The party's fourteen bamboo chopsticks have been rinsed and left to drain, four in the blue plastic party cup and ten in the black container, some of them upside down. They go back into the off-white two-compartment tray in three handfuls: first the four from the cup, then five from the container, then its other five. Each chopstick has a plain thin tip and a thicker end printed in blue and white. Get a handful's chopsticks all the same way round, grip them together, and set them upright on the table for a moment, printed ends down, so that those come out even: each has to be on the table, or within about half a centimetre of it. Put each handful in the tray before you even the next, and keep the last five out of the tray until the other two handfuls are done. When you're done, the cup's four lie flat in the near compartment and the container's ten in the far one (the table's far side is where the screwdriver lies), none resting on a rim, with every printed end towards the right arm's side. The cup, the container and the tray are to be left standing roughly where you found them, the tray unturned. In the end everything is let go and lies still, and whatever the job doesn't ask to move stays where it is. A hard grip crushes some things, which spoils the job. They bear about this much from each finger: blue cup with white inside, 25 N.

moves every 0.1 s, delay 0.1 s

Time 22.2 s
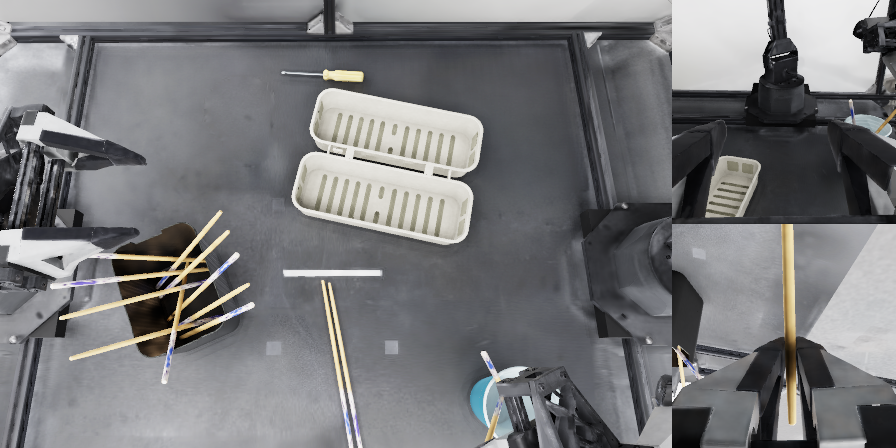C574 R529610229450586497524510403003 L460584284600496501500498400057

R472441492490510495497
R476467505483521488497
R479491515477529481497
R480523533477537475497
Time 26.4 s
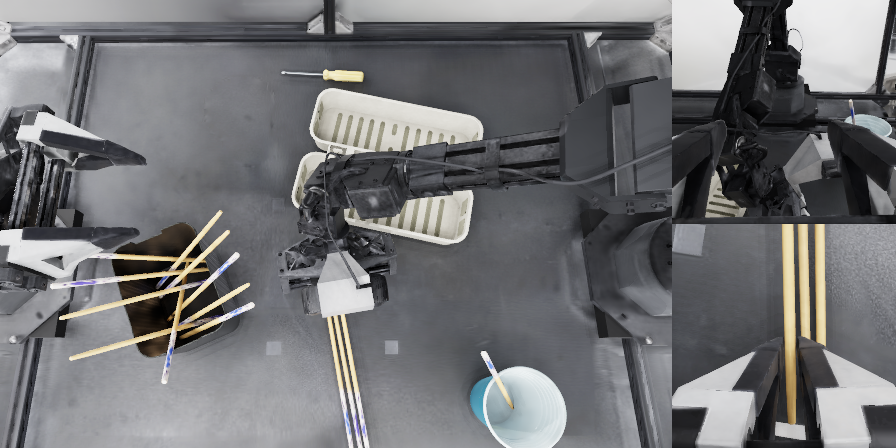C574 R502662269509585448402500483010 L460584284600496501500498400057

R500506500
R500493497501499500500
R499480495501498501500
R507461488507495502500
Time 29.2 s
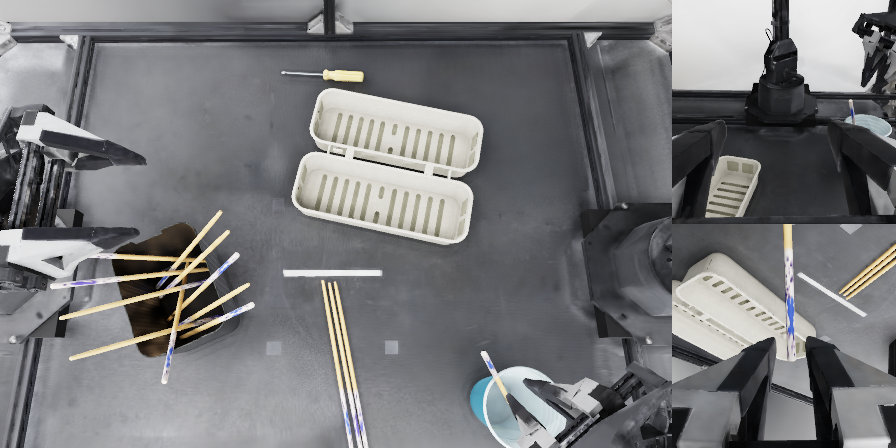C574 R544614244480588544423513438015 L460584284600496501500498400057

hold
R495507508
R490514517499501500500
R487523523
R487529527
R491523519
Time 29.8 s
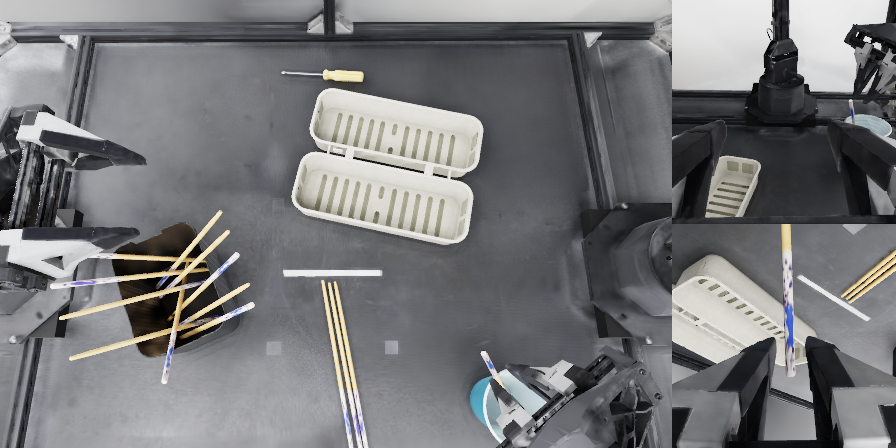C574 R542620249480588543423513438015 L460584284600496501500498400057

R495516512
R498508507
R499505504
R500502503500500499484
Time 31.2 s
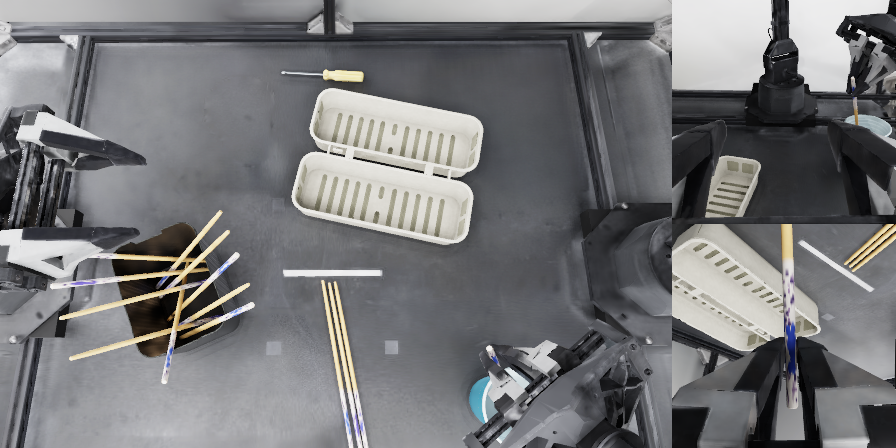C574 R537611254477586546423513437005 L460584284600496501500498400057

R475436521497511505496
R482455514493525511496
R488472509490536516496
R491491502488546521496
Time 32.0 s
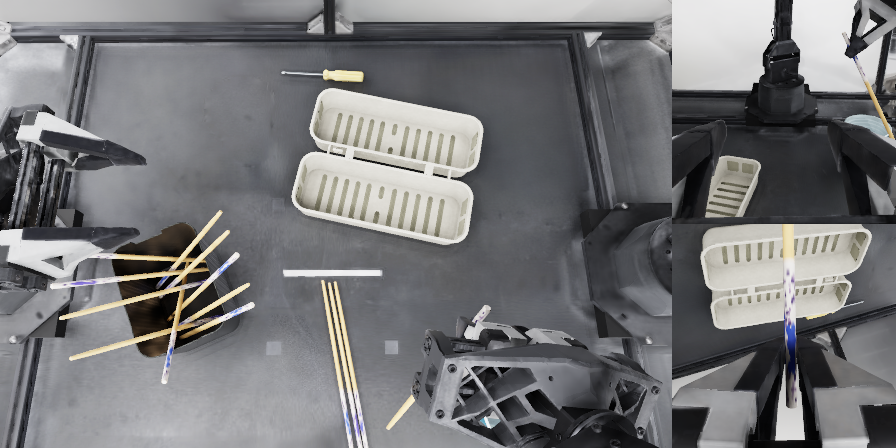C574 R527596258485587548406473520005 L460584284600496501500498400057

R485535476493552527496
R484539475493552528496
R484542474494551528496
R483544474494551529496
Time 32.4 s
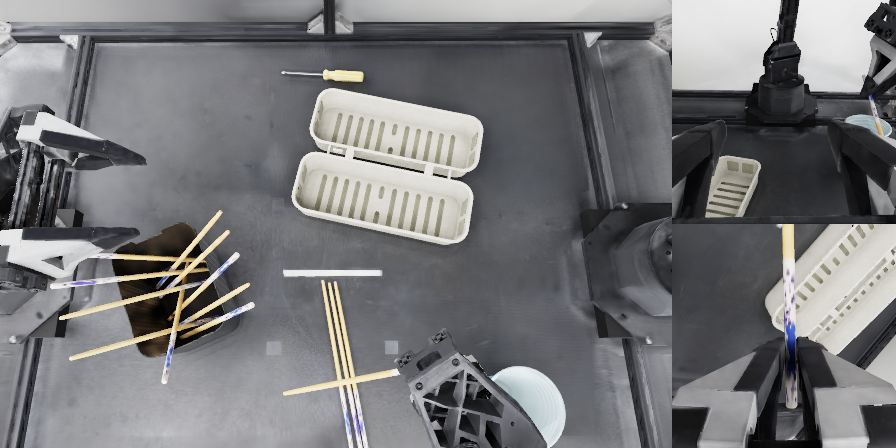C574 R522611251490586550454451574005 L460584284600496501500498400057

R483545474494550530496
R484546474494550531496
R484547474494550532496
R484548474495550533496
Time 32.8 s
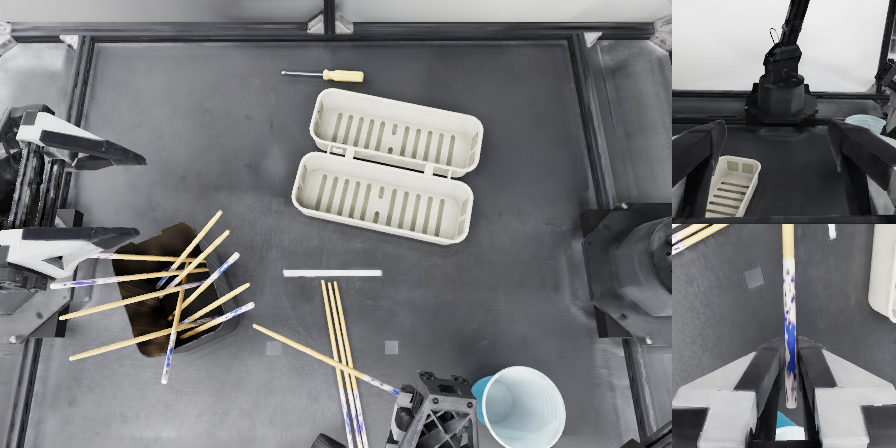C574 R517630243493585552528452583005 L460584284600496501500498400057

R485549475495549533496
R486549478495547532496
R487547480494545531496
R489540485495535525496
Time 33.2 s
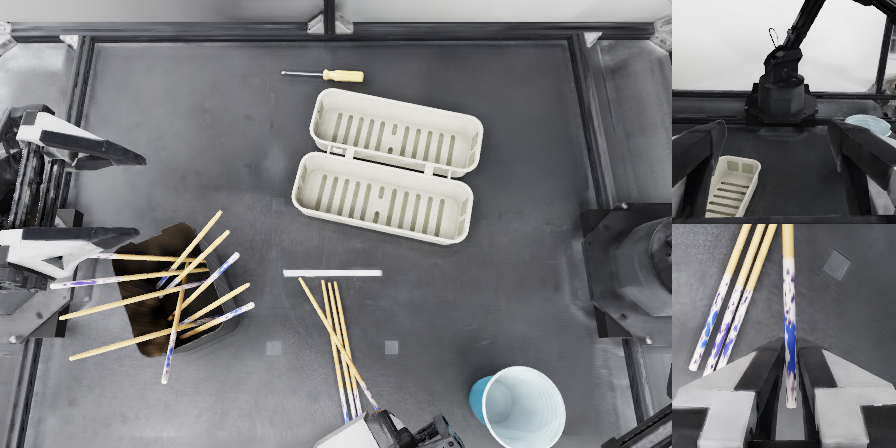C574 R513653235494585552591483539005 L460584284600496501500498400057

R492531488496525519496
R494519492497512512496
R495510495498504506496
R496501497499501503496
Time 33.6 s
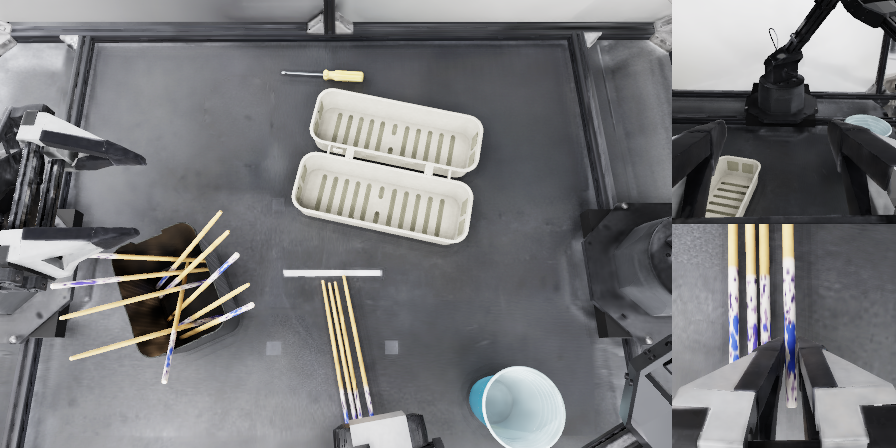C574 R512663233492585552598498518005 L460584284600496501500498400057

R498497498
R498494498
R497493499
R497493498
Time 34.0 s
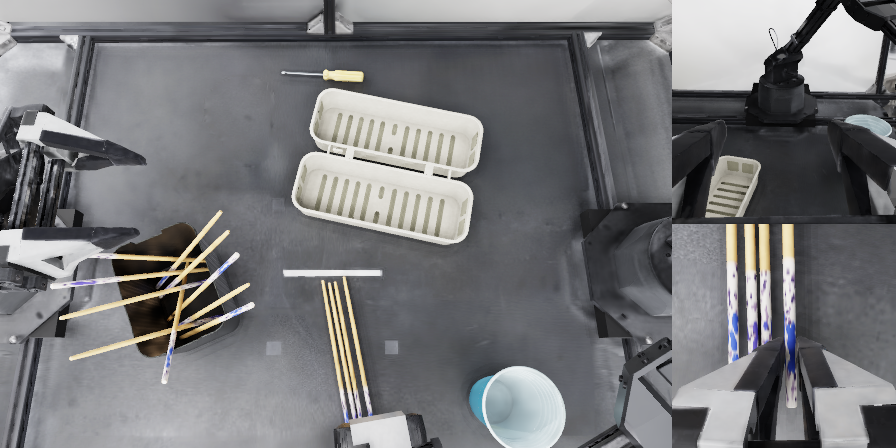C574 R512665233492585552598498517005 L460584284600496501500498400057

R497493498
R498493498
R497494498
R498494498
R498495499
R499496500
R499497499
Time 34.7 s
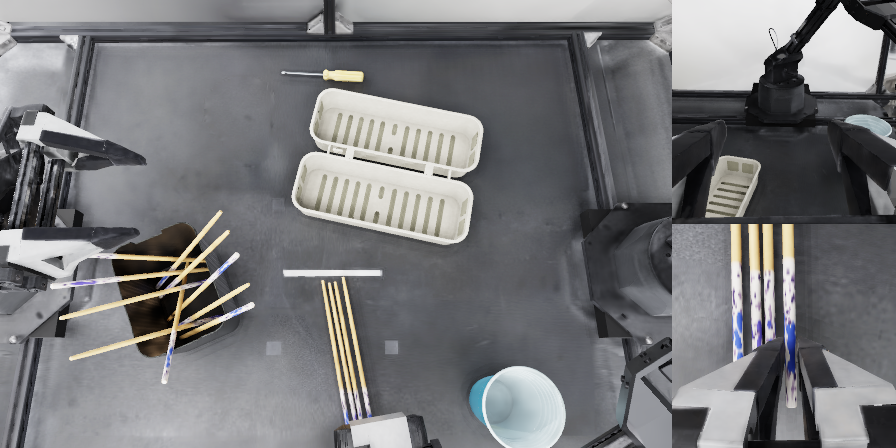C574 R511664232491585551598499517005 L460584284600496501500498400057

hold
hold
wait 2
R499500504 L501503496502501503500
R496500509 L503506492503503507500
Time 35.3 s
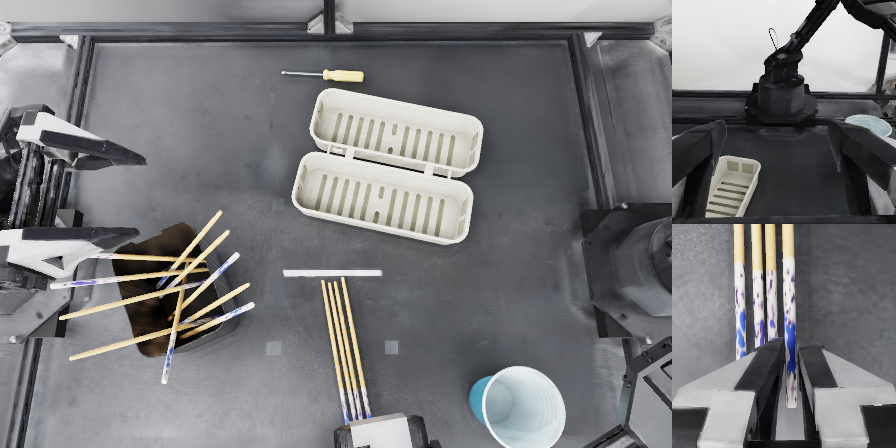C574 R511663232491585551598500517005 L460584284600497500500498400057

R497500508 L504514485502505519500
R499502508 L505521482502507530500
R501506506 L503520484495504529479
R502510504501499499496 L502514487488500522479
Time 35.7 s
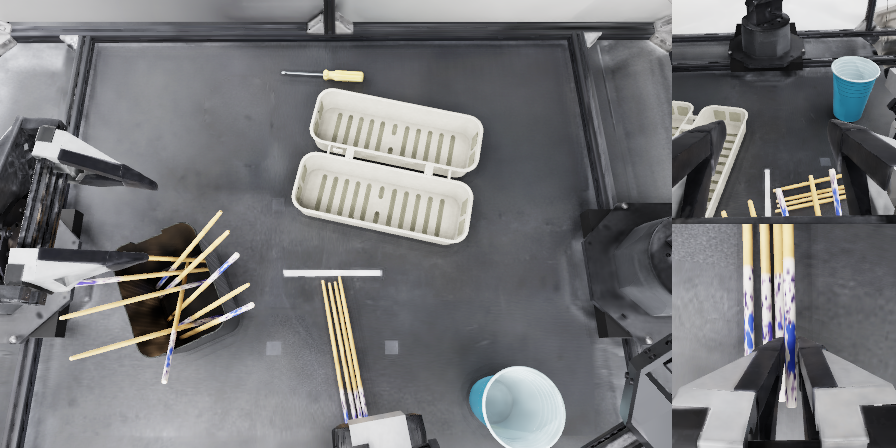C574 R510662232490586550598501518005 L461590279597522495495499400053

R503510504 L501515488477492527488
R503508504 L500520485470487535500
R503507504501500498514 L498525482467480541500
R503507504501500498510 L497527481467474544500
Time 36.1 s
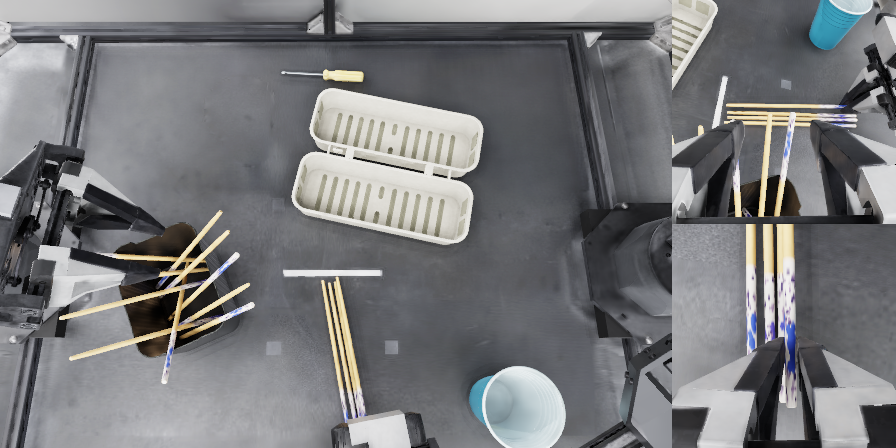C574 R510663232489586550598502519006 L461598275583555493513468406037

R503507504501500498506 L495526481471468545500
R503507504 L494525482475464545500
R501496505500501499500 L493523481480460545500
R499485506 L492522481484458545500
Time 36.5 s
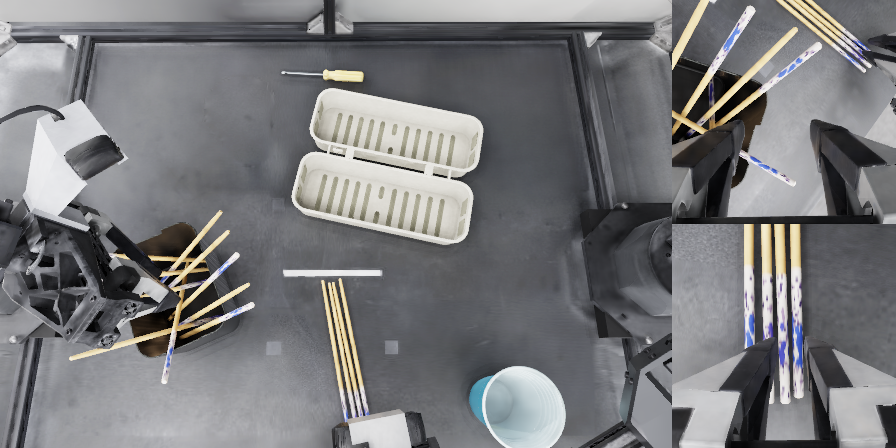C574 R510663233489586550598502519014 L459610268544590493569462439037

R493471511490501498540 L491522483490459544500
R487459515482502497540 L490521485494459542500
R479461525470503495529 L493513490497468532500
R474469532462503494510 L494508495499477524500
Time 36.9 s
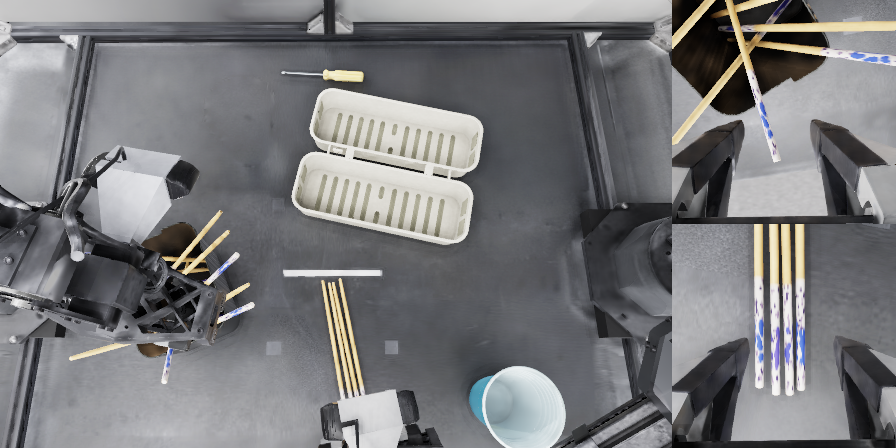C574 R508654235493592538598500519050 L456619262495600492599504487037

R481492526467503495500 L497501499500488512500
R490512517474502496500 L499497501500494505500
R500520501486500498500 L499495502
R503517496493500499500 L499495502
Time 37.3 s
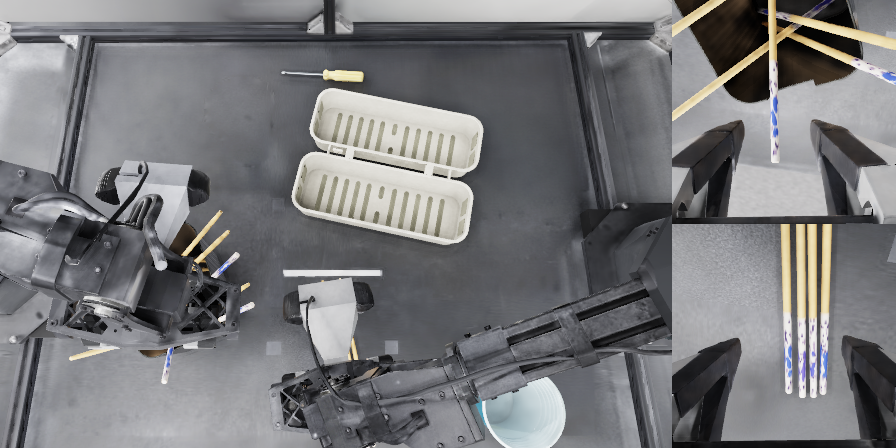C574 R502652245500600504599500517055 L455622260481598490598519501037

R502509496 L499495503
R501506499 L499495503
R501504500 L500495502
R501504500 L500496501
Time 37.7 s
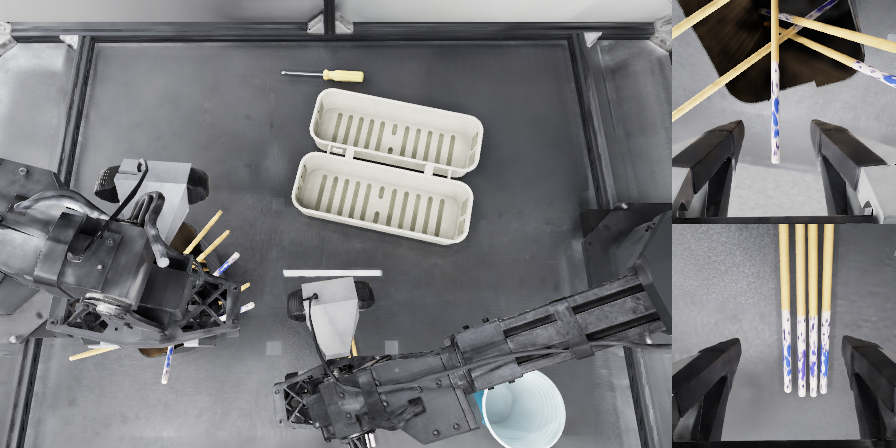C574 R502655244500600500599500517055 L455621261480597490598520502037

R500503500 L499497500
R500503500 L499497500
R500503500 L500498500
R500503500
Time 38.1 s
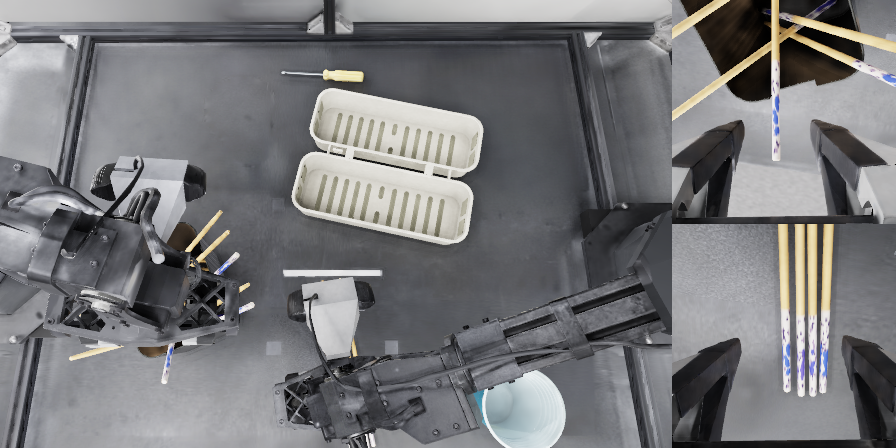C574 R502655244500600500598500517055 L455620261481598490598520503037

R500503500
R501502500
hold
hold
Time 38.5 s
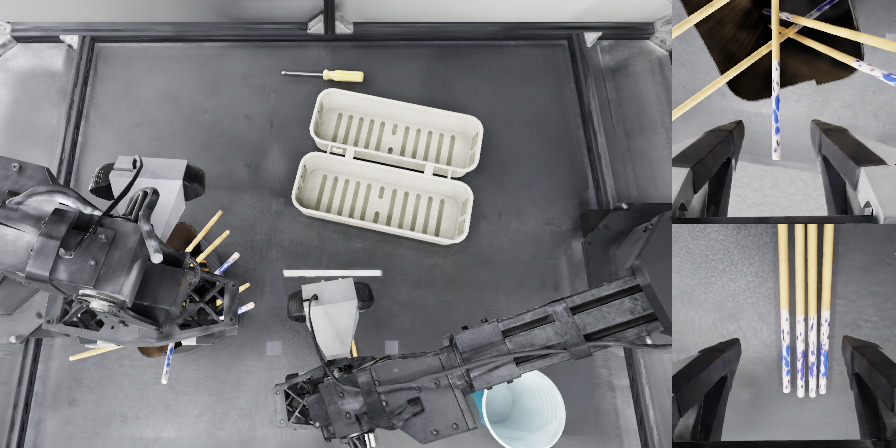C574 R502655244500600499598500517055 L455620261481598490598519503037

R502507500
R503514501
R505523502
R507531502500499500500
R506528502
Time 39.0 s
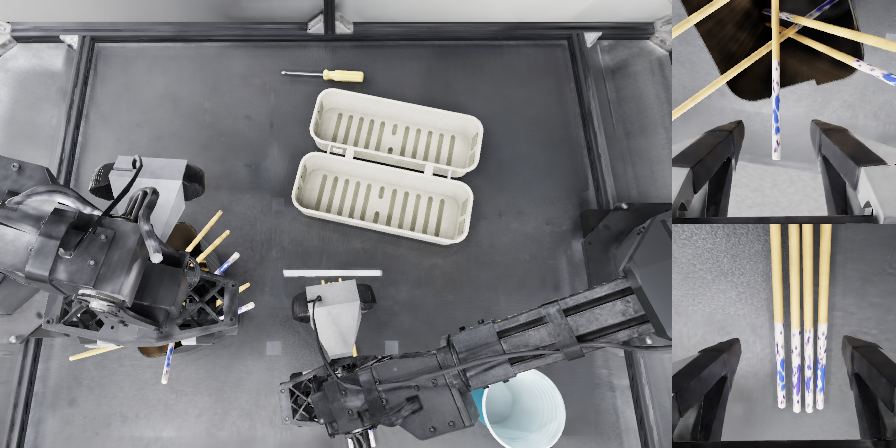C574 R504661244500600499598500518055 L455620261481598490598519503037

R505523502
R502515502
R501510502
R501507502
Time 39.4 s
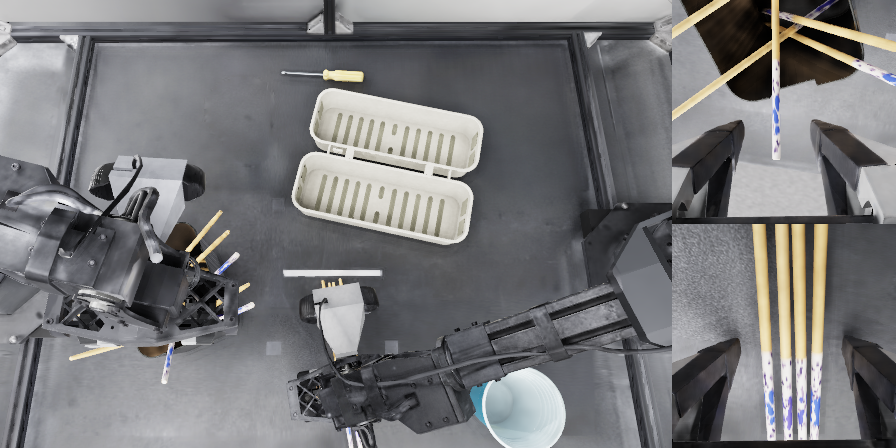C574 R505667244500600499598501518056 L455620261481598490598519503037

R501507501
R501507502
R501507501
R501507501
R501507501
R501507501
R501507502
R501507502501500500490
R501506501501500500490
R501506501501500500482
R502506501501500499487
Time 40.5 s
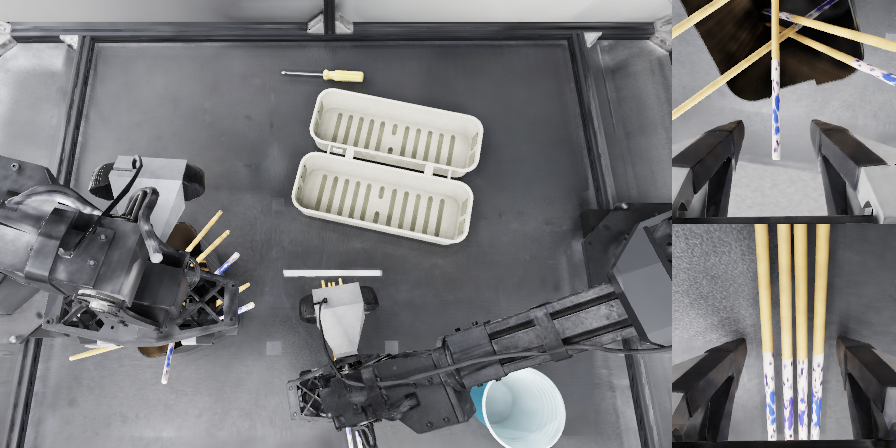C574 R505667244499600499598501519046 L455620261481598490598519503037

R501506502500501499482
R502506502500501499487
R502506501500501499482
R502506500501500499487
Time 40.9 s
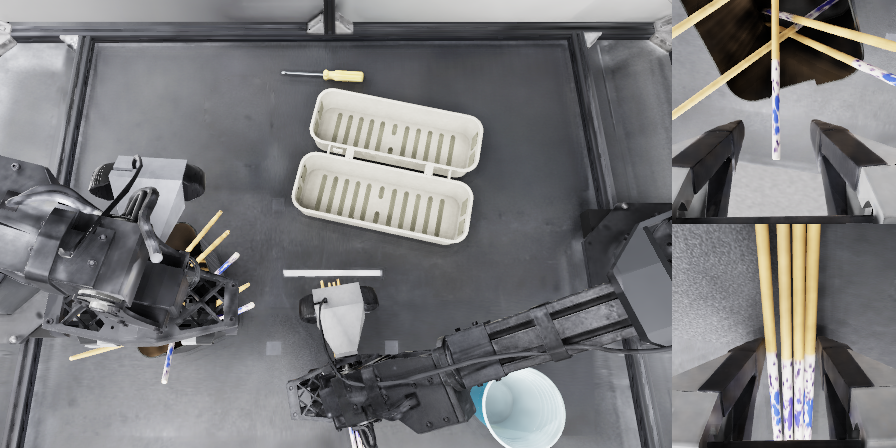C574 R505667244499600499598501518025 L455620261481598490598519503037

R501506501501500499493
R501506501501500499494
R501506502500501499494
R502506501501500499494
R498495498500500501504
R496485495500499503500
R495471497508497505500
R494457498515495507500
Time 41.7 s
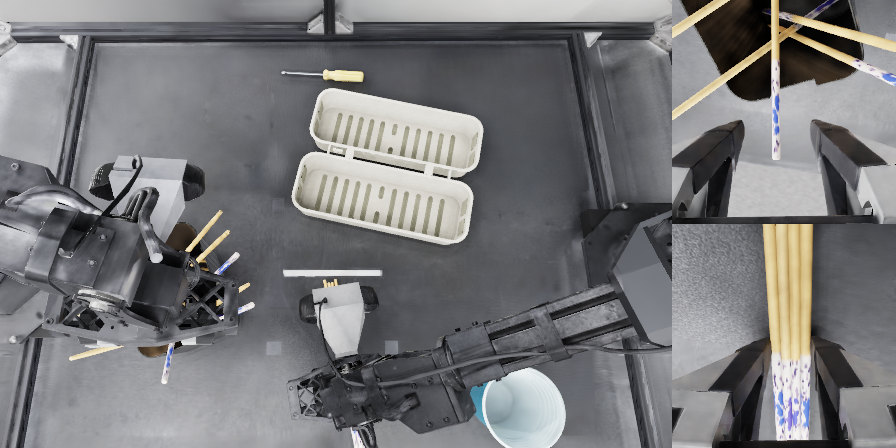C574 R505667245499600501598500519021 L455620261481598490598519503037

R491451500529492511500
R490452503540490514500
R487455505547489518500
R485458507549489520500
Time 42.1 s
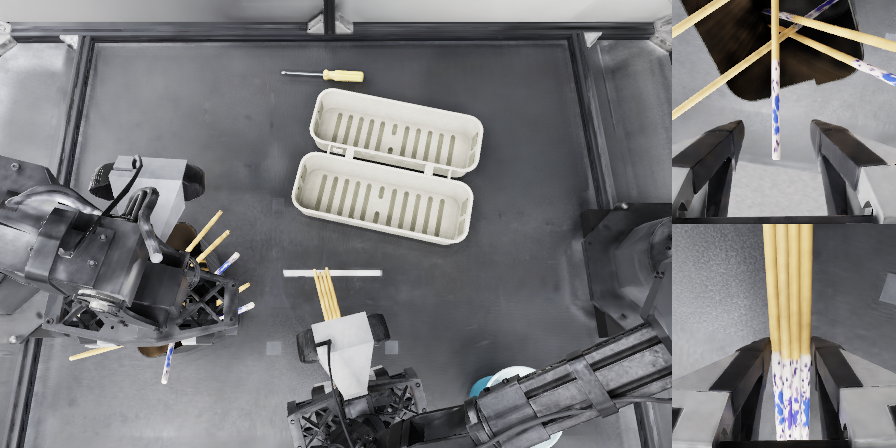C574 R503654247488592537596502527021 L455620261481598490598519503037

R485465510551490521500
R486469511552490522500
R488475508550490522500
R491481505548490522500
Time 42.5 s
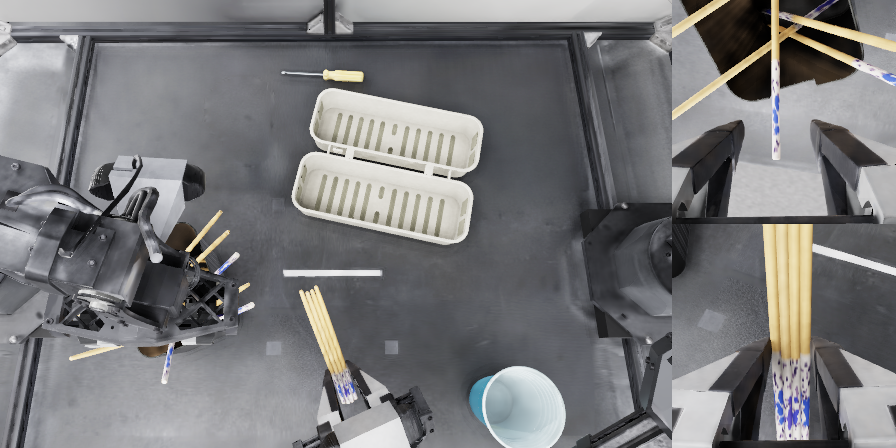C574 R500644251464550579591503540021 L455620261481598490598519503037

R495493502538491518508
R497502499528492514500
R498508497516495508500
R498511494507497505500
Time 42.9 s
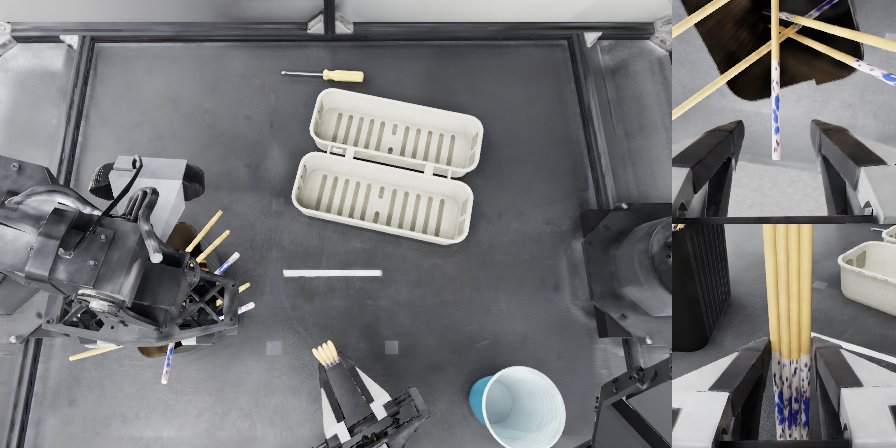C574 R498644253451506587587500549021 L455620261481598490598519503037

R499511497503499503500
R500513501
R501512501
R501513501
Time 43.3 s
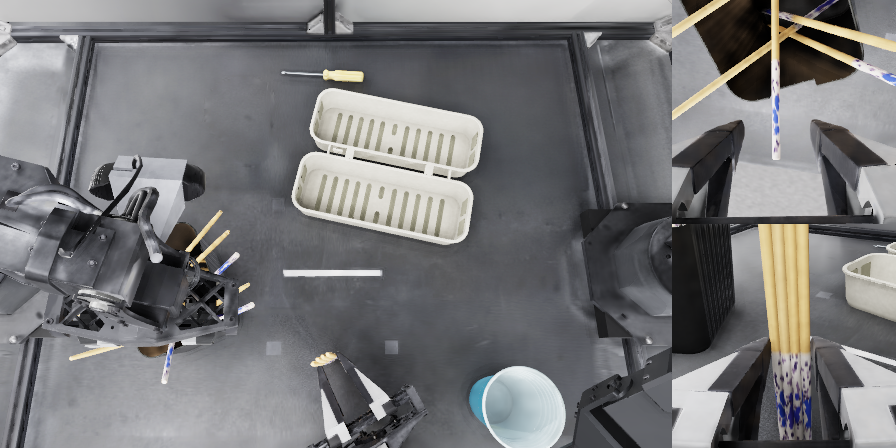C574 R497646253450499586586500550021 L455620261481598490598519503037

R501512501
R501511501
R501511501
R502511501
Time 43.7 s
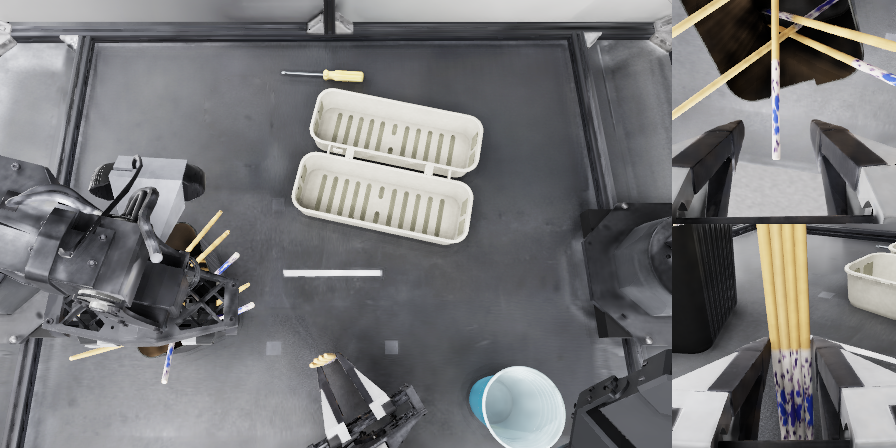C574 R497647252449498586586501551021 L455620261481598490598519503037

R502511501
R502510501
R501509501
R502510501
R502510501499501498504 L497506494500501500481
R502509501 L494513488500501501481
R502500502 L492521480500501501489
R503491503498501498500 L491526475
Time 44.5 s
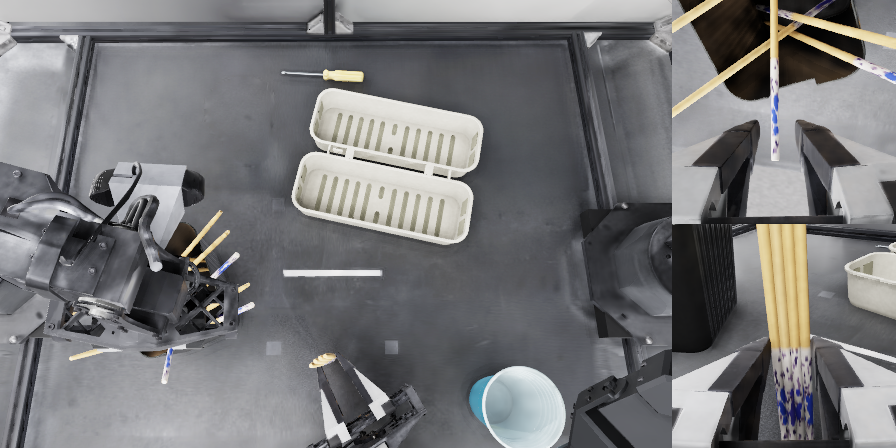C574 R497647252449498586586501551021 L454622259482598490598519503019

R506479510492503490500 L491533479
R509467517487504483500 L490537485
R514462530478504472500 L491532491
R518464541472505464500 L492524495
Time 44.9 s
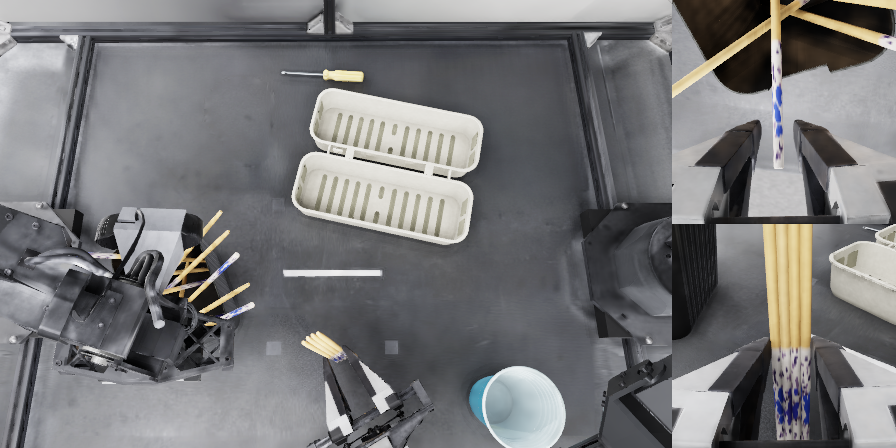C574 R500643256453517587586489549021 L452631253482598489598518502018

R523474554468501460500 L494515498
R527482561466498460500 L496509499
R531491565465493463500 L498506500501500502483
R533497566464489466500 L501504501500500501483
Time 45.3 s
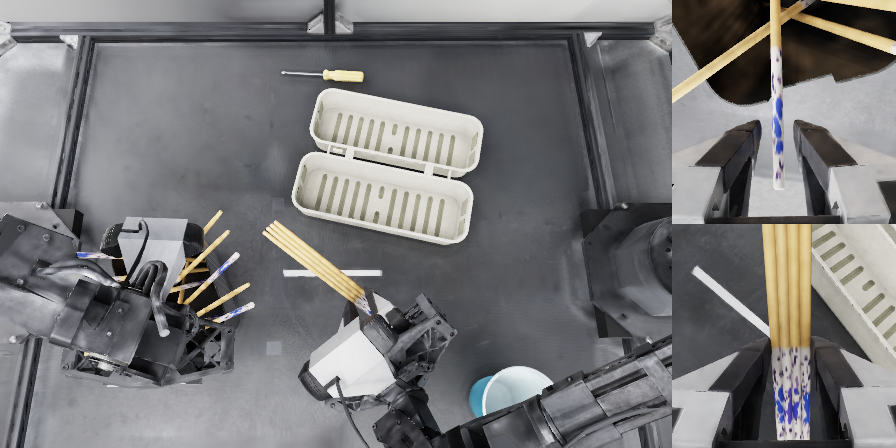C574 R508636274475566570571464560021 L452635252482598489598518502012

R533505563464485473500 L501503500500500501495
R532511560464484478500 L500503500
R526520552466483485500 L499496497499501499500
R521526544466483490500 L497488493498502498500
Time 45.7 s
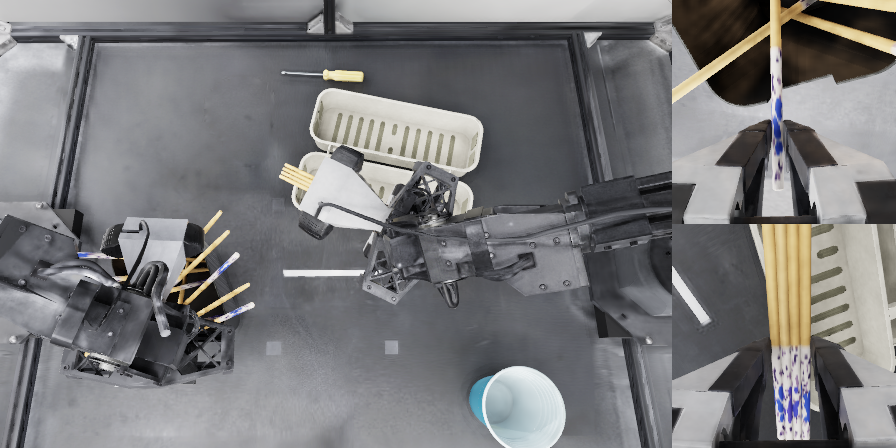C574 R519639297495595532541473587021 L452635252482598489598518502005

R514523529474487496500 L498473481497503497496
R508520518481491498500 L499460470497503497496
R504513504489496499500 L502452456498502499496
R501507500495499500500 L505448448499502501496
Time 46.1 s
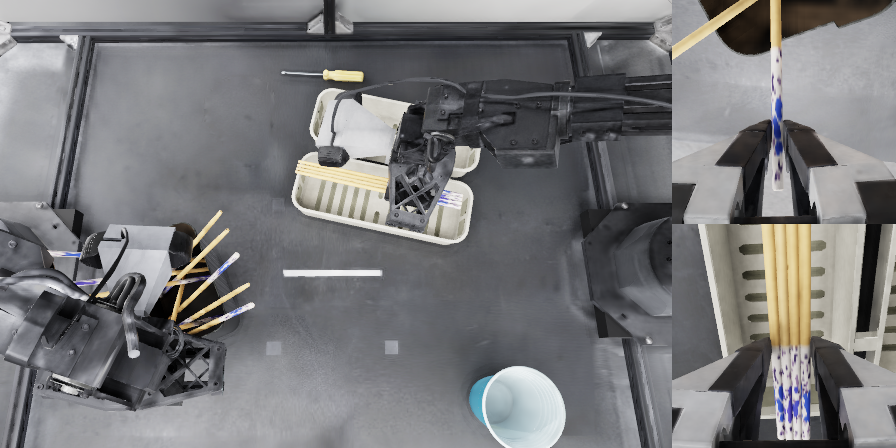C574 R524646309499600503524497597021 L452625245485598487599515501005

R499503498 L507446443
R500503498 L507444442
R500502499 L510454449503505498496
R500502499 L513465457505509493496
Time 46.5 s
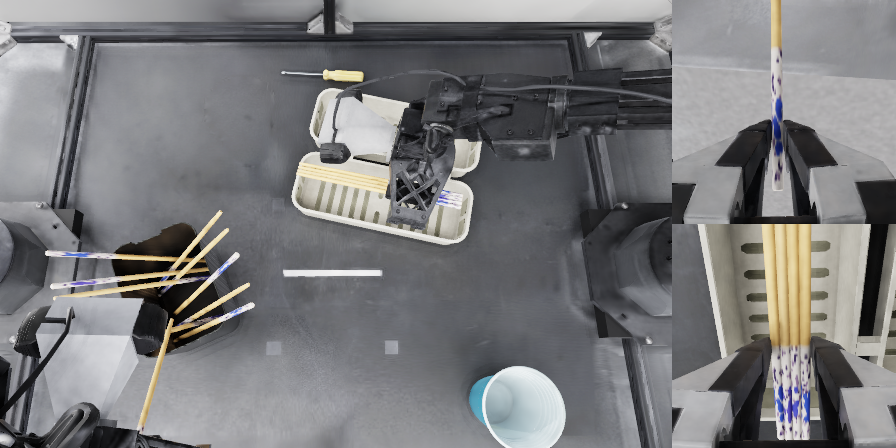C574 R524647309499600500523500597021 L455605226485598487599515500005

R500502499 L523500476511512490496
L531530492516514488496
L537553508521511489496
L540563517523507491496
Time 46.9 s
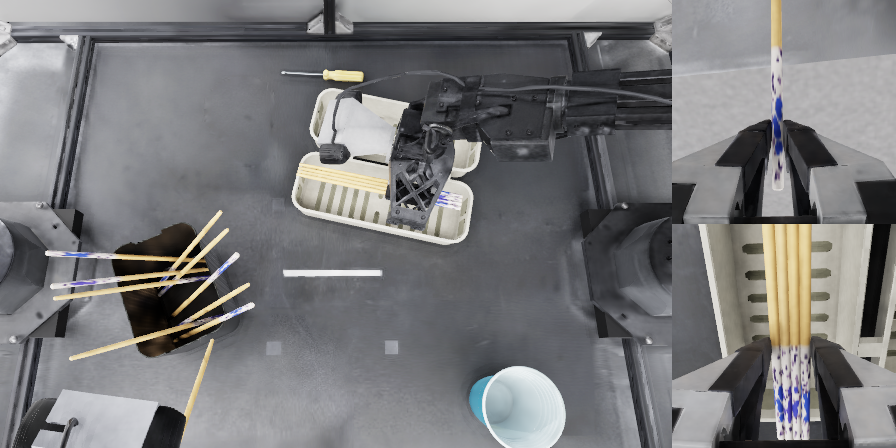C574 R524647309499600500523500597021 L463606219496600502599504487005

L538570528525503494496
L536572534527501496496
L531573536527501497496
L529573537526501497496
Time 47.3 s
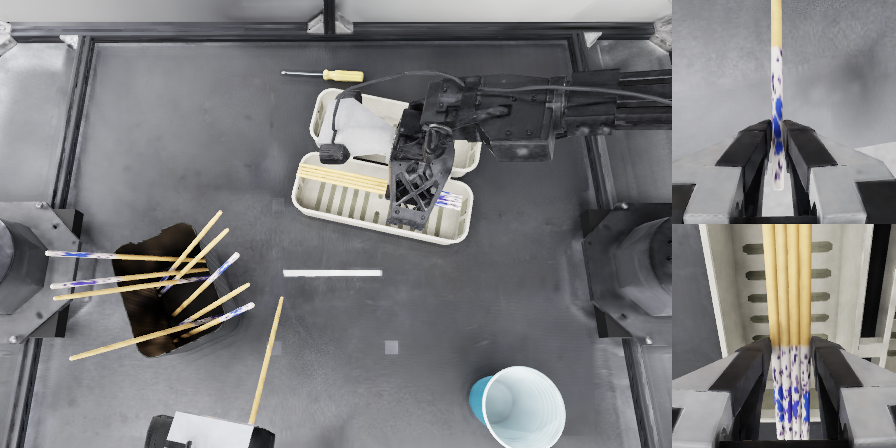C574 R524648309499600500523500597021 L477630227505595530599500484005

L525571535524501497496
L522569533522502497496
L515560525517503498496
L509551519512503499496
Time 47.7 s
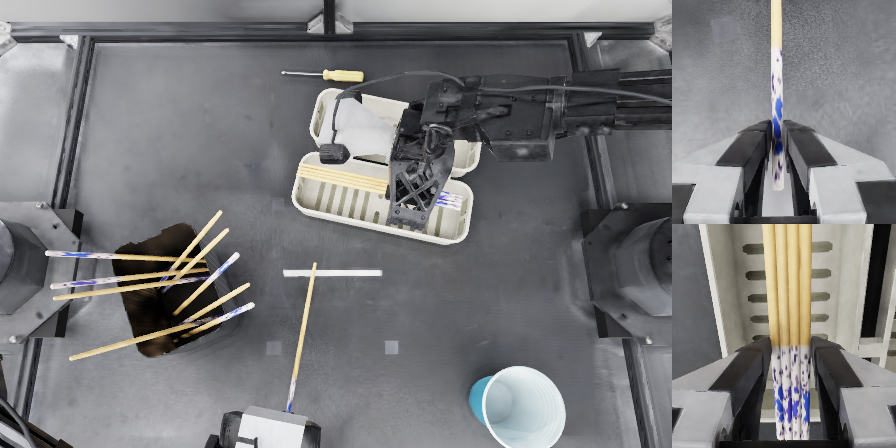C574 R524648309499600500523500597021 L486654237509583555599501483005

L506534510506502499496
L505523505502501499496
L503513504
L502507504
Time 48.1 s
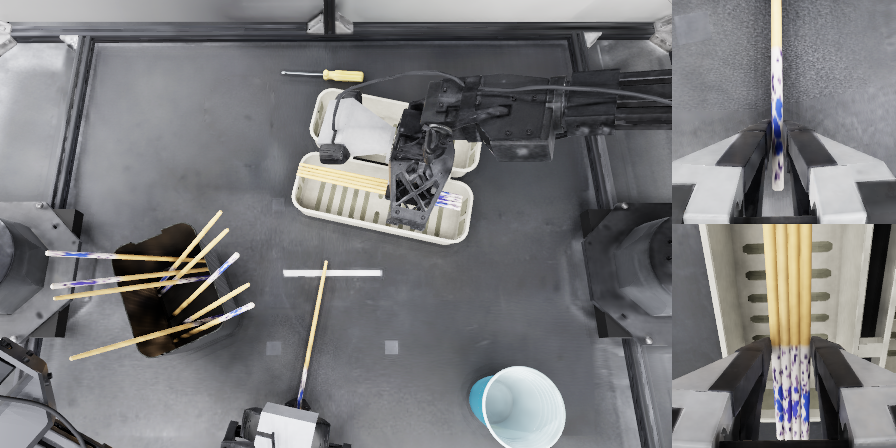C574 R524648309499600500523500597021 L488666240511580559598500481005

L501505504
L500505503
L500504504
L500504504
L500504504
L500504504
L500505504
L500505503
L500505504
L500505504
L500505504
R501504500 L500503504501500500514
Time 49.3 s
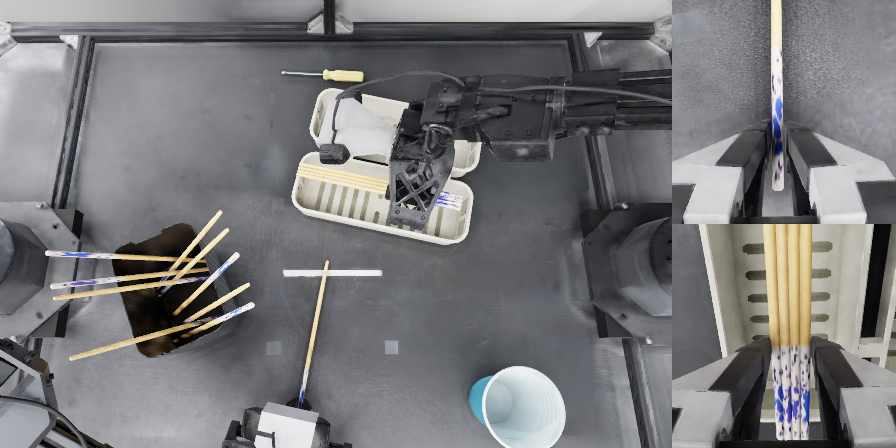C574 R524648309499600500523500597021 L488666240511580559598500481005

R502508500 L500503505501500500513
R503518499 L500503504501500500510
R500500500 L500500500
R500500500
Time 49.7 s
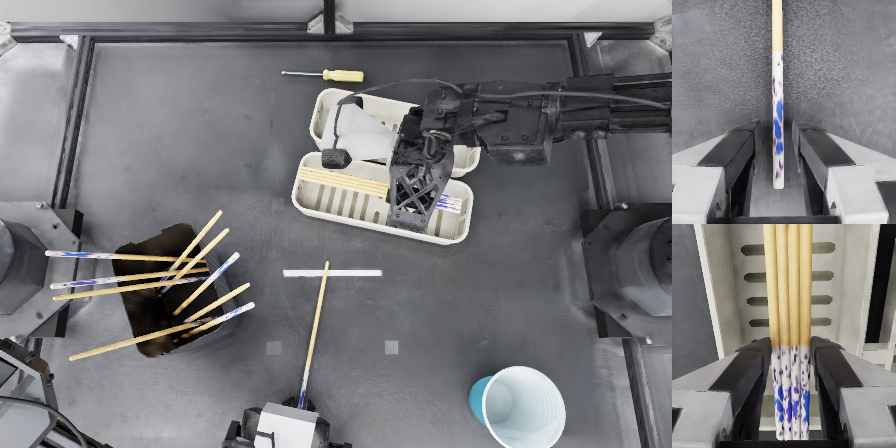C574 R525651308499600500523500597021 L488666240511579560598500482017

R499498500
R497498501
R498498501
R498498501
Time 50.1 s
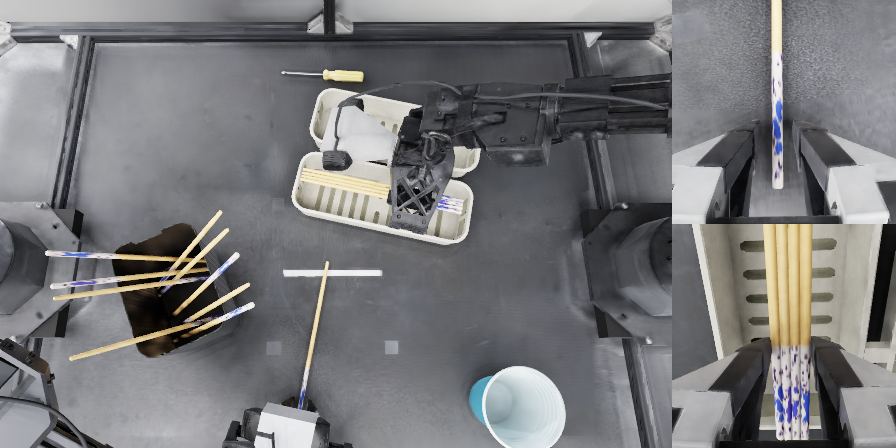C574 R525651308500600500523500597021 L488666240511579560598500482017

R498501501 L497491501499501502500
R499503501 L495481502497502503500
R499508501 L483459507492505510500
R501513501 L474438512488509515500
R501523500 L461429520483511519500
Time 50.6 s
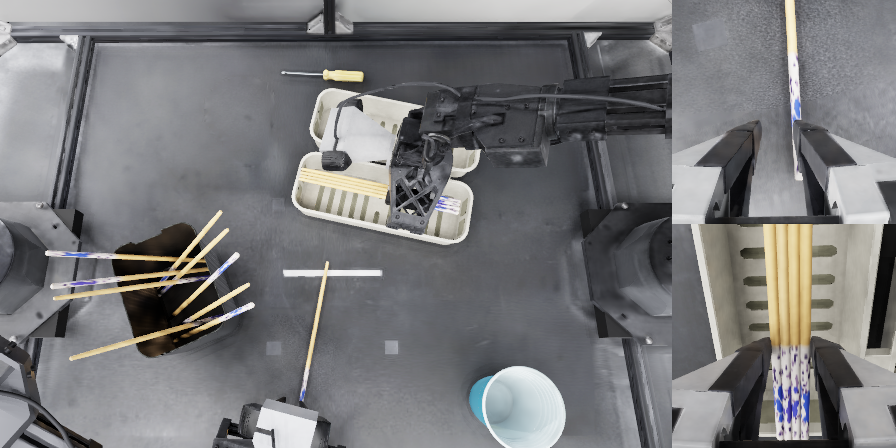C574 R524652308499600500523500597021 L484660240507583555597508476017

R502529500 L452431524481513521500
R502529500 L445436527478515521500
R502525500 L440439526477517521500
R502517500 L438443527474518519500
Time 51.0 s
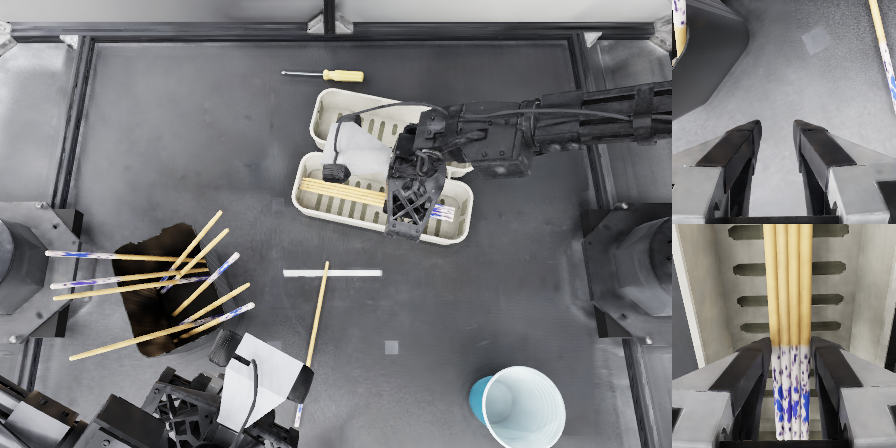C574 R524661308499600500523500597021 L468637247492593535585525453017

R502511501 L435446526471520519500
R501506501 L442455523466523516500
R501503501 L449463519463525514500
R501502501 L467478511469519509500
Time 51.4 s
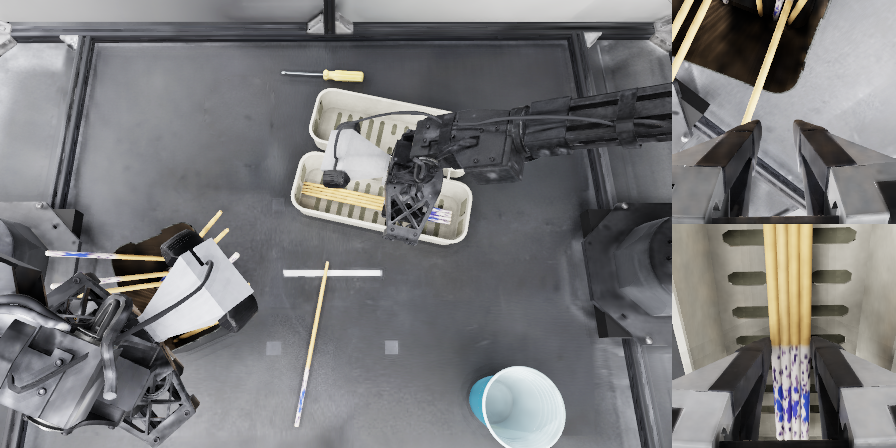C574 R524664308499600500523500597021 L447619256475597504560519422017

R501502501 L481489505476514506500
R501501501500501501514 L492497500486507504500
R501501501500501500507 L496500499493502502500
L497501499
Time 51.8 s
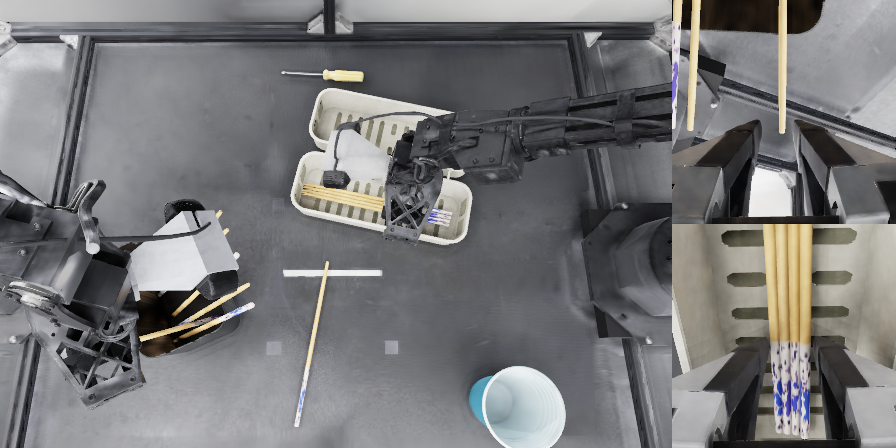C574 R524665308498600500523500597027 L441614258468594485545501411017

L498501499
hold
hold
R500492500
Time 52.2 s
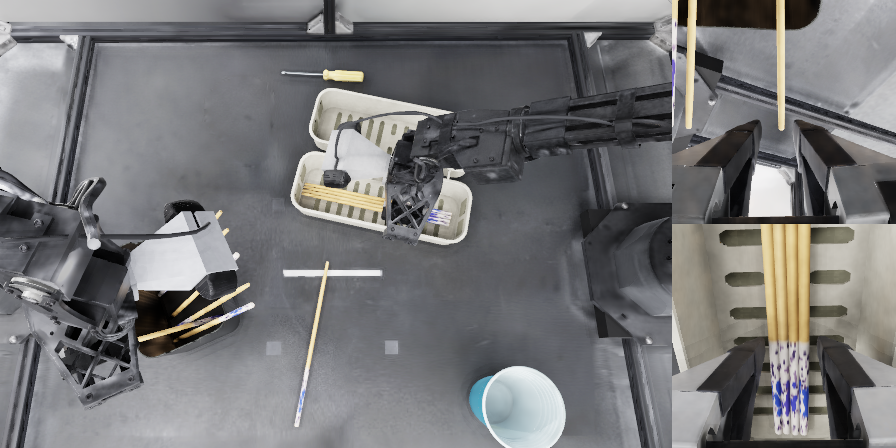C574 R525665308499600500523500597028 L440614258467593484545500411017

R501484500
R500466500501503501500
R497449500501506503500
R499443491502521504528
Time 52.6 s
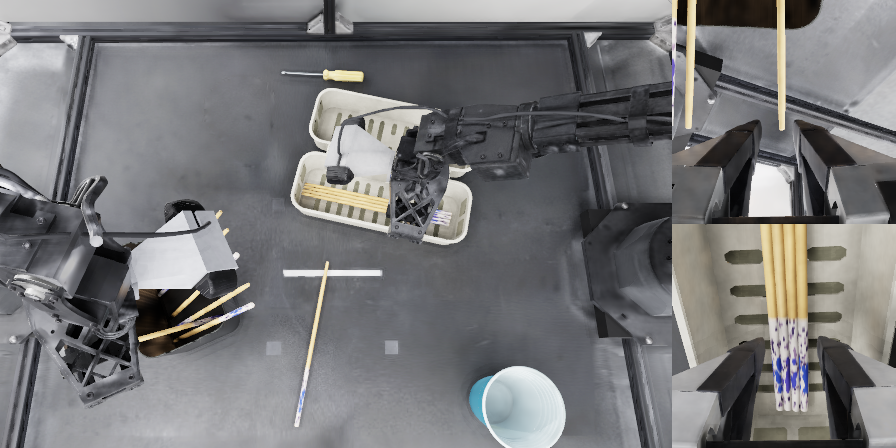C574 R527660308501600499526500597028 L440615258467593483545500411017

R503443482503535505528
R511452463504545504517
R518459448503551503500
R527469437501552501500
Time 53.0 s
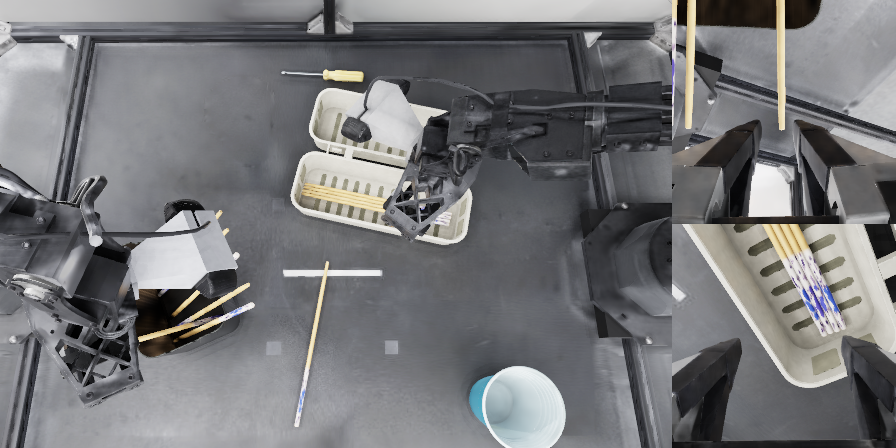C574 R530642301499600503570499571055 L440615258467593483545500411017

R532474432499551501500
R535478432498548501500
R535481432498545501500
R528486447498534501500
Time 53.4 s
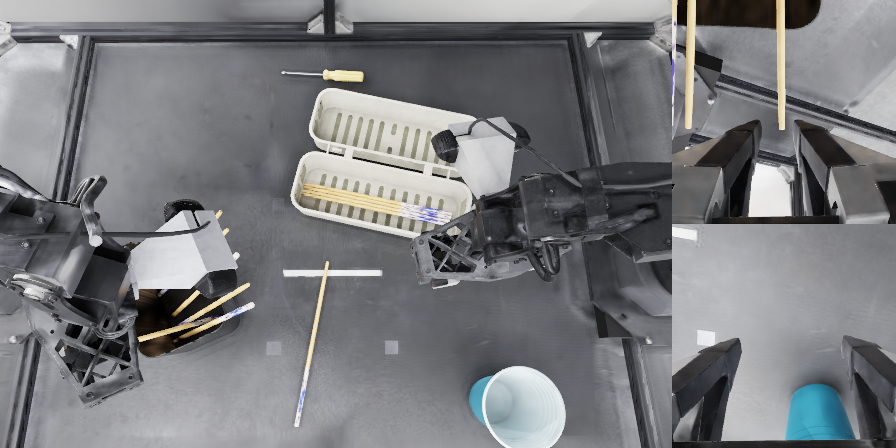C574 R540633277499600502600501510055 L440614258467593483545500411017

R521490461498523501500
R512496481499511500500
R506498492
R503500497
